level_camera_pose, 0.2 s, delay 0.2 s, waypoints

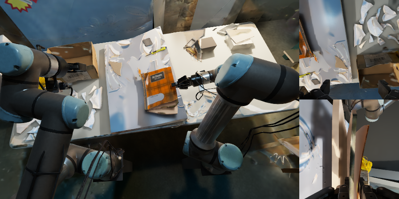R 138 893 484, -97 22 -14, -23 -97 3, 19. L -330 565 384, -2 87 49, -100 1 -5, 88. Camera 1023, -1 92 40, 100 2 0
R534723371403522486477403503019 L418641346498587549400501495088

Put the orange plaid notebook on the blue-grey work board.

R531729370404522486477403504000
